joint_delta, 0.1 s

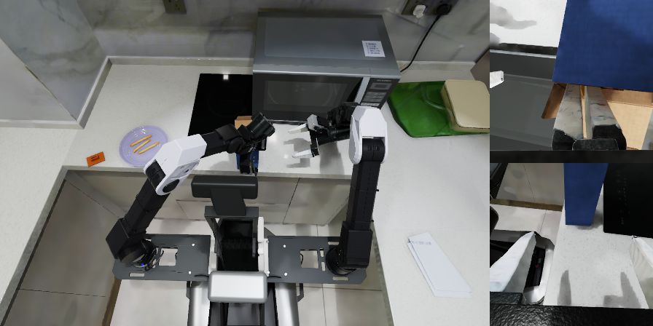R joints -1 137 -94 60 69 -102, 369 -173 128, -6 94 -35, 100 6 0, 97. L joints -52 130 -106 32 19 139, 368 -33 137, 61 -17 -78, 15 98 -10, 7. Camera -147 -36 888, 49 3 -87, 4 -100 -2

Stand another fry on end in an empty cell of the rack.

R500500500500500500501 L504499519480499497496
